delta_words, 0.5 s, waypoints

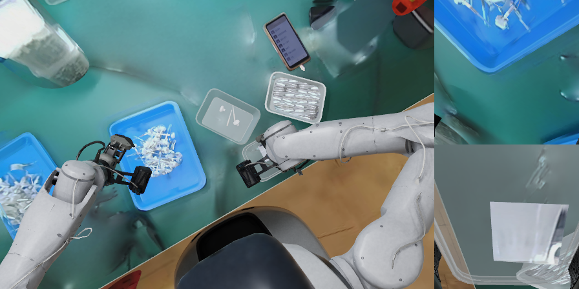R 165 1282 99, 1 100 0, -50 1 86, 112. L -265 1238 77, 22 93 30, -37 36 -86, 120. Camera 1360, 0 100 10, 100 0 0

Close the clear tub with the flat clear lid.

R left 7 up 9 away 6 cw 3 close 22 L open 1
